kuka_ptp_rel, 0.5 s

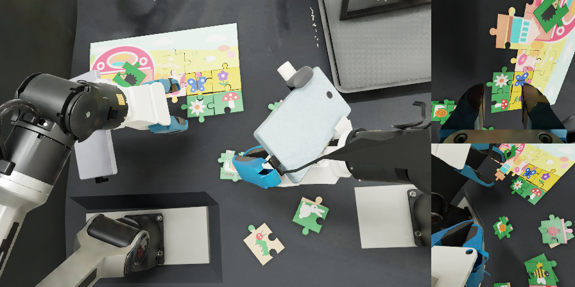R joints 63 53 -28 30 22 139, 104 37 120, 22 73 -65, 64 -61 -47, 0. L joints -22 65 -49 1 65 19, 223 153 79, 28 -13 -95, 96 7 27, 51. Camera 1 0 703, 23 14 -96, -9 -98 -16

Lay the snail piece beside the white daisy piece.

R: PTP_REL {A1 2.86, A2 -6.28, A3 6.16, A4 -2.47, A5 -4.24, A6 7.12}
L: PTP_REL {A1 -18.88, A2 1.56, A3 3.75, A4 -0.77, A5 0.60, A6 -3.47}
L: GRIP(51.9)
